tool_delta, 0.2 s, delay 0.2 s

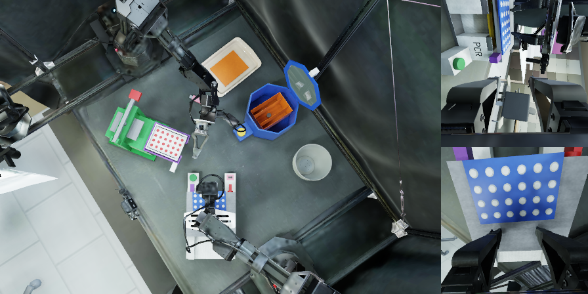R -18 1156 -55, -1 100 1, 100 1 -2, 50. L -62 1117 153, -14 18 -97, 0 -98 -19, 36. Camera 1283, 1 99 16, 100 -1 0

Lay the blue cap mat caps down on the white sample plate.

R511500501499500500501 L538492539496522500501
